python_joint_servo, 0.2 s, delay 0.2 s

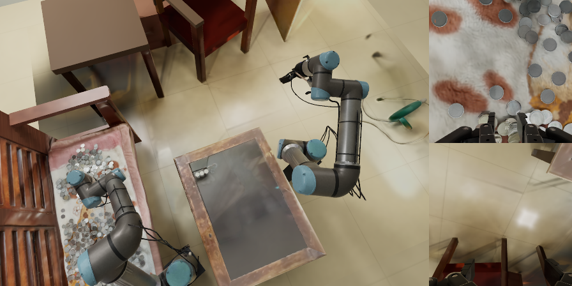R joints 44 -127 110 -96 -70 -41, 373 -540 438, 50 -3 -86, 2 100 -3, 87. L joints 88 -60 95 -124 -90 10, 637 582 54, 0 0 -100, 21 98 0, 32. Camera 6 259 1505, 28 -24 -93, -64 -76 0
right.servo_j([0.774, -2.222, 1.917, -1.671, -1.229, -0.715])
right.gripper.move(0.087)
left.servo_j([1.529, -1.051, 1.653, -2.166, -1.572, 0.174])
left.gripper.move(0.032)

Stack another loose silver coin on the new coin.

left.servo_j([1.650, -1.017, 1.643, -2.195, -1.574, 0.123])
